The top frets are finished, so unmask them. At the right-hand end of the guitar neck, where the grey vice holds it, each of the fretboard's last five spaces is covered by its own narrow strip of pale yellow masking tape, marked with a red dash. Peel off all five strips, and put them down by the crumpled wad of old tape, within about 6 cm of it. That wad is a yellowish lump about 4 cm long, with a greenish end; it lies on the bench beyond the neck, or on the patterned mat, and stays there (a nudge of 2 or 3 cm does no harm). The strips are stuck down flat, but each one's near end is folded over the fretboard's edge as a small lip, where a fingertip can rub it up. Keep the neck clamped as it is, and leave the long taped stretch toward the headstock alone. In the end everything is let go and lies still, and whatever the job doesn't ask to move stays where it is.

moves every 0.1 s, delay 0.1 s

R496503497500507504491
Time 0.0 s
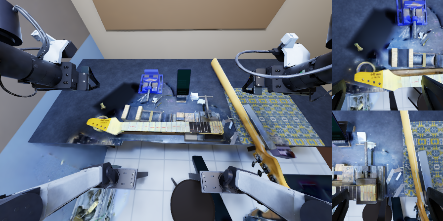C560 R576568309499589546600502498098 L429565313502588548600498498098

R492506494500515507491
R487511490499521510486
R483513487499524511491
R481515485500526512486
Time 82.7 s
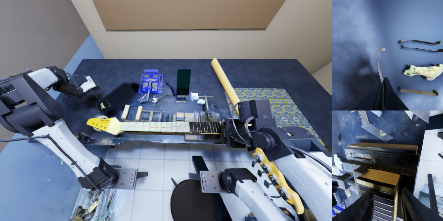C560 R561616289501592540498540408037 L386634349523593529565508424003

R503500502503501499500 L511525483489500494500
R503499502503501499500 L512523482489500494500
R503499502504501499500 L512521482489500494500
R503499502504501499500 L512521482490500494500
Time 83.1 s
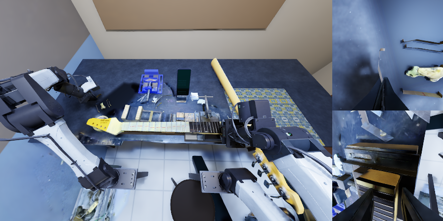C560 R561616289501592540498540408037 L386635349522593529565508424003

R503500501 L512521482490500494500
R503499501 L511518484491500495500
R503500501 L509513487492500496500
R503500501 L506506492495500497500
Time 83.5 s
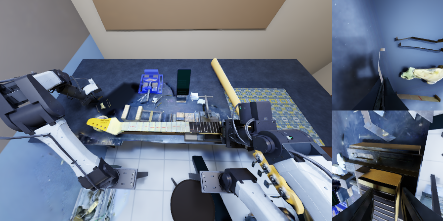C560 R561616289501590543497543410037 L388639346525594524565502424003

L503501496
L501498499
L500498501
L499498502
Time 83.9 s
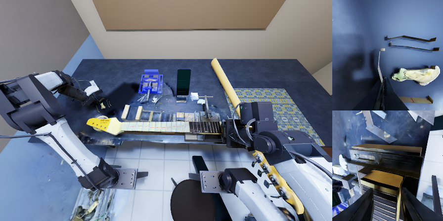C560 R562615290502590544497544410037 L389640344527594520565497424003

L499498502
L499498502
L498498502
L499498502
L499498502
L499498502
L499498502
L499498502
L499498502
L499499502
hold
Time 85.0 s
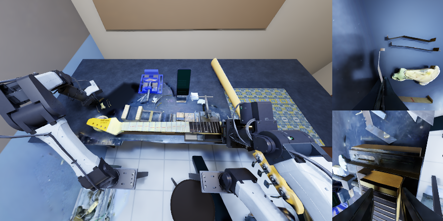C560 R562615290502590543497543410037 L389640345527594520565498424003

hold
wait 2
R500499506 L500499500500500500514
R500499513 L500499500500500500510
R500497513 L500497500500500500505
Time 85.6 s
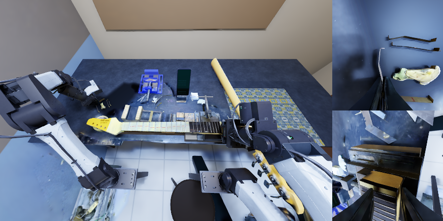C560 R562616290502591542497542409037 L389640345527594521565498424010

R499492512 L501494500
R499488509503500501500 L501489499
R499485508503500501500 L502484498
R499482507504500501500 L505477498502501498500
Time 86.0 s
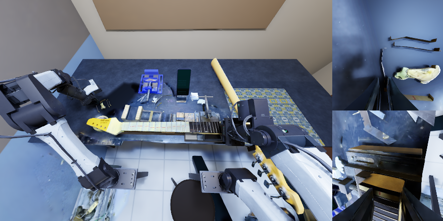C560 R562617291502592540497540408037 L388638345527594521565499424012

R499479507504500501500 L506471497505502497500
R498478506504500501500 L509463497507502496506
R498478506504500501500 L511452498510503496506
R499479506504500501500 L514445497512504496505
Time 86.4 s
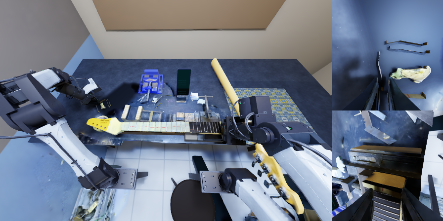C560 R562615291502592539497539408037 L390635345530593521564497424016

R499481505504500501500 L515443496513504496500
R499488504504500501500 L518446494513504495500
R499495501 L520452492511504494500
R499501499502499501495 L524458489510504494507
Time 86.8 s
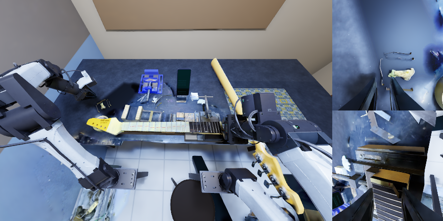C560 R562612292502591541497541409037 L394621346533589531562504422019

R499504497502499501495 L527461487510504493507
R498505496501499501490 L530463486510504493507
R498502497501499501490 L532462487511505494500
R497500498502499501490 L534464488511505494500
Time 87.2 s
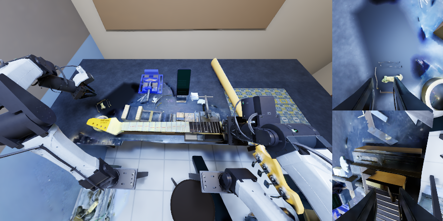C560 R563613290503591541497541409027 L400612343539585536561506421028

R497500498502499501490 L536467488512505495500
R497500498501499501490 L538470489512505495505
R498500499501499501491 L539472490512505495505
R498499499501500501493 L538473492513504495506
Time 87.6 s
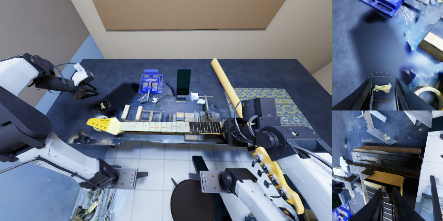C560 R563614290503591542497542409012 L409604339544580541558509419032

R498499500501499501495 L537475491513504495500
R497497501501499501495 L538477491513503494500
R498496500 L538478491513503494500
R498491503 L538480491513503494500
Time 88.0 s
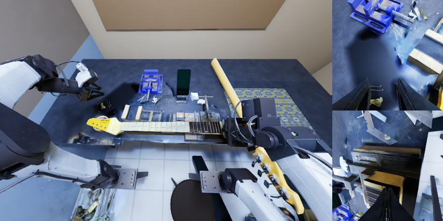C560 R563614290503591542497542409003 L420600335549574546556513418036

R498487505 L538481491513503494500
R498480510501499501505 L538482491513503494500
R498474515 L538483491514503494500
R498469522503499501500 L538484492514503495500
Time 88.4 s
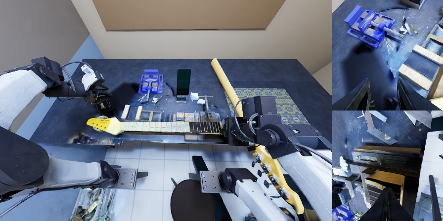C560 R563612290503592540497540408003 L431597331555567550554517418036

R498467527504500501500 L537484493514503495500
R498465529503500501500 L536484494514503495500
R498463530 L536484494514503494500
R490465530501494504500 L535485494513502494500
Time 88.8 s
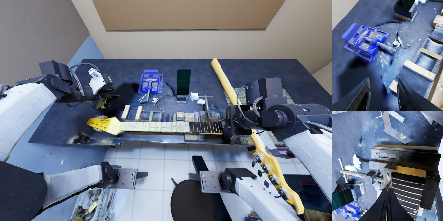C560 R563604299503591541497541409003 L443595328559560554552523418036

R482468529500489506500 L535485495513502494500
R483479518500489506500 L524486498511501496500
R475484515499488506500 L521487500511501496500
R467485514499487507500 L520488500511501496500
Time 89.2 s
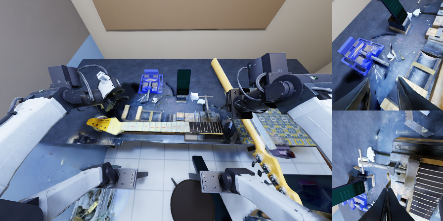C560 R560596308497591541502541409003 L453593325563553556551526418036

R462482519499487507500 L523491498511501496500
R458482520500486508500 L525489498511501496500
R456484518499487508500 L523488500512501497500
R456486516499487508500 L521488501512500498500
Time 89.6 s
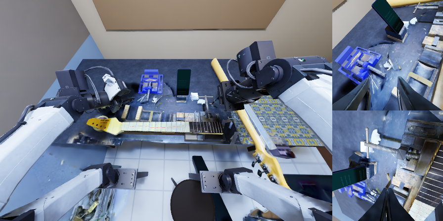C560 R550592315487591539512540409003 L461592324568547556549528418036

R455487515499487508500 L520489503512499498500
R455489515499487508500 L520490503512498498500
R455489514499488508500 L519490504512498498500
R454489514499488508500 L519489506512498497500
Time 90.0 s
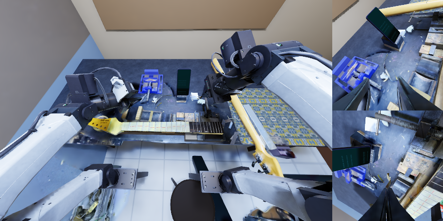C560 R537590321477591535521540411003 L470592323571542556547531417036

R453489513499487508500 L519488508513497497500
R454489513499488508500 L519489508513497497500
R453490512499487508500 L518490510513497497500
R452491511498486508500 L516491512513497497500
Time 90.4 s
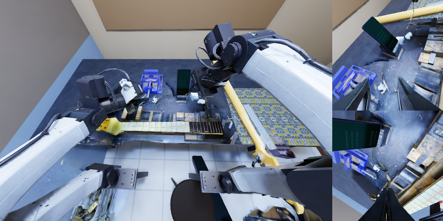C560 R524589326469590532529541414003 L478592323573537557546534418036

R453492510498486508500 L515492513512497497500
R456492508498487508500 L512494512512497496500
R461493505498487508500 L509493512511497496500
R466493503498488507500 L506492511511498496500
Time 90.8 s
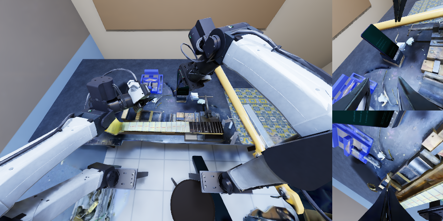C560 R512588331460588526537542417003 L484592325575532558546538420036

R471493502498489506500 L505490509511498497500
R478495500499492505500 L503491506510498498500
R481495498499492505500 L502492504508498498500
R482495498499492505500 L500494504506497499500
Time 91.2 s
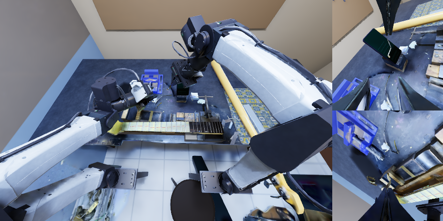C560 R505587333455586522542543420003 L486592327576527559547540421036

R481495499499492505500 L500495504505497499500
R481496500498492505500 L500496504505497499500
R482496498498492505500 L500495504505497499500
R482495498498492505500 L500495504505497499500
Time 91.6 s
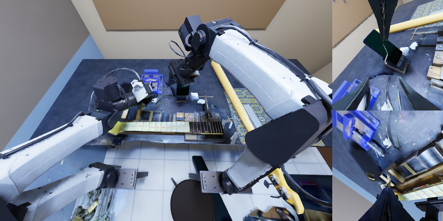C560 R502587334451585519545544422003 L487592328576527559547541422036

R483495497499492504500 L500494504505497499500
R486495497499494504500 L500494503505498499500
R489496496499495503500 L499493503506498499500
R491496496499496503500 L498492503506498499500
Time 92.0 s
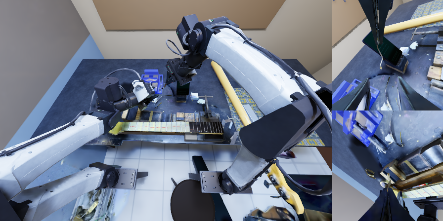C560 R500587335449584517548544424003 L487593328576527559547540422036

R491496496499497502500 L498492502506498499500
R491496497499497502500 L498493502505498500500
R492497497499498502500 L498494501505498500500
R493498497499498502500 L498496500503498500500
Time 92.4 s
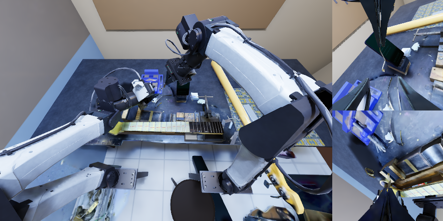C560 R499587334448584516549544425003 L487592329575525561548542423036

R496499497 L499497500
R498499499 L500497499
L500496499
L500497499
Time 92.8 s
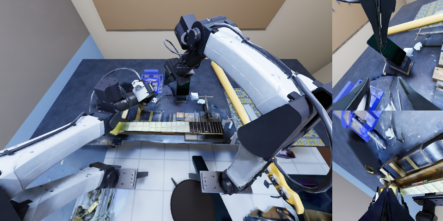C560 R498586334447583514549544425003 L487591329574524562549543424036

L500498499
hold
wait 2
L506503505
L511505509
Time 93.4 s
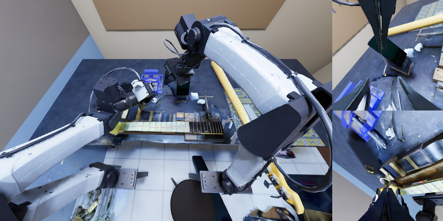C560 R497586334447583514549544425003 L487591329574523562549544425036

L514506513
L512505516
L510499517
L507493515503499499500
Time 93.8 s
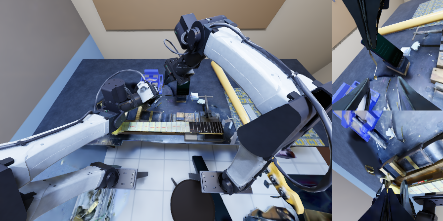C560 R497586334447583514549544425003 L491595330575526561548543423036

L507492514503499499495
L507494514502499499495
L508496514502499499490
L508497514501499499490
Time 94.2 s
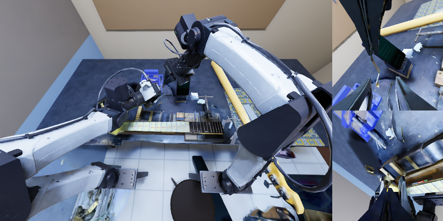C560 R497586334447583514549544425003 L493594332575525562548544424030

L506497512501499499493
L504495511501499499490
L503494510501500499490
L503494509501500499491
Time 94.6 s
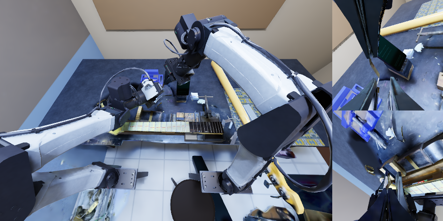C560 R497586334447583514549544425003 L494595333574525562548544424016

L503496508501500499493
L502497507501500499495
L502497506501500499495
L501497504
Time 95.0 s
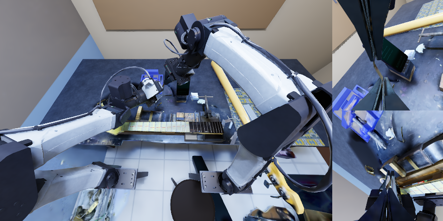C560 R498586334447584515549544425003 L494595335574525562549544424003

L501497503
R498500498 L500497501
R498501498 L500497501
R498501498 L500497501500500500505
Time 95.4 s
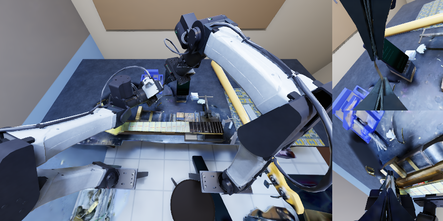C560 R498586334447584516549545425003 L495594335574524562549544424001

R498501498 L500497501
R498501498 L500498500
R498501497 L500498500
R499501497 L500498500
R499501497 L500498500
R499501497 L501498500
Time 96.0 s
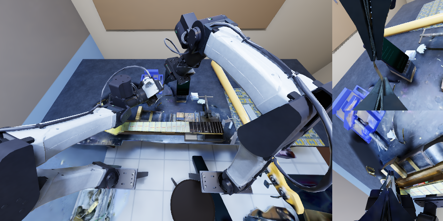C560 R498586335447583516549545425002 L495594336574525562549544424001

R499501497 L500498500
R499501497 L500498500
R499501497
R499501497 L501498499
R499501498 L501498499
R499501498
R499501498
R499501498
R499501498
R499501498
R499500498
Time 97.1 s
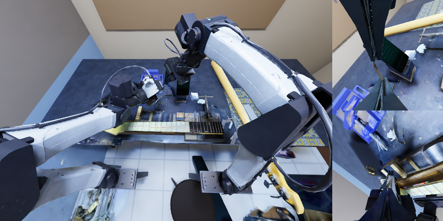C560 R498586335447583516549545425002 L495595336574525562549543424001

L500498500
L500498500
L500498500
R499500498499499501535 L500497500
R499500499499499501535 L500498500
R502500502501501499521
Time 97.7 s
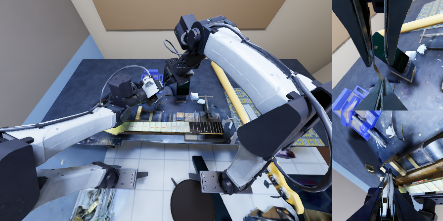C560 R496586332445582512549544425026 L495593336574524562549544425001

R508500511504503497500 L499506497
R510500514505504496500 L499509497
R509500513505504496500 L499509497497500501500
R515499512504503497500 L489509492492494500500
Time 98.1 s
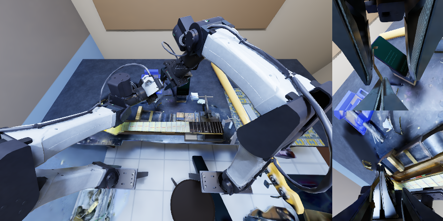C560 R495586331445583510550543425037 L495591336575522563549545426002

R521497511504502499500 L478508487487488499500
R529495505504506496500 L464509486484483499500
R534494498505509493500 L455513489482480499500
R527490493505508493500 L460521494482483500500
